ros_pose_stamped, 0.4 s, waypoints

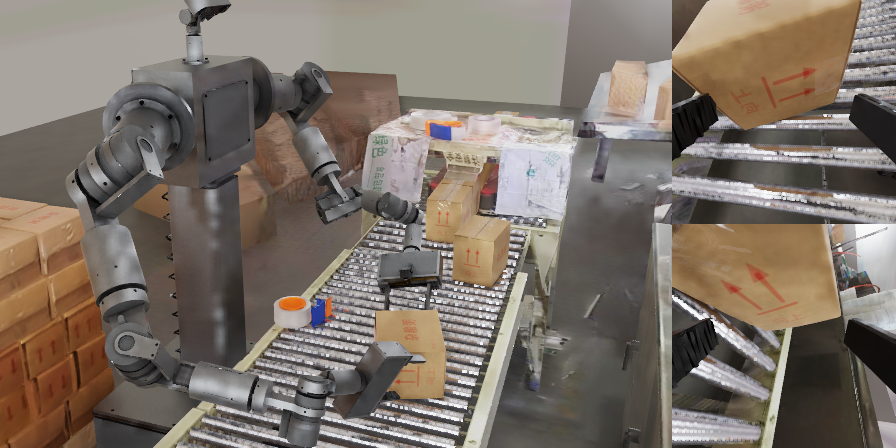R 622 -368 88, 38 85 -37, 47 17 87, 96. L 545 -76 97, 16 -84 -51, -98 -7 -19, 96. Camera 937 -1678 925, -32 88 -34, 94 34 0
right_pose: {position: {x: 0.6217, y: -0.3679, z: 0.0879}, orientation: {x: 0.315, y: 0.765, z: 0.561, w: 0.015}}
right_gripper: {position: 0.0955}
left_pose: {position: {x: 0.5447, y: -0.0756, z: 0.0967}, orientation: {x: 0.604, y: -0.625, z: 0.413, w: 0.271}}
left_gripper: {position: 0.0960}

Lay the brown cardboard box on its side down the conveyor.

right_pose: {position: {x: 0.6198, y: -0.3853, z: 0.1037}, orientation: {x: 0.316, y: 0.765, z: 0.561, w: 0.015}}
right_gripper: {position: 0.0959}
left_pose: {position: {x: 0.5404, y: -0.0571, z: 0.1128}, orientation: {x: 0.606, y: -0.624, z: 0.413, w: 0.271}}
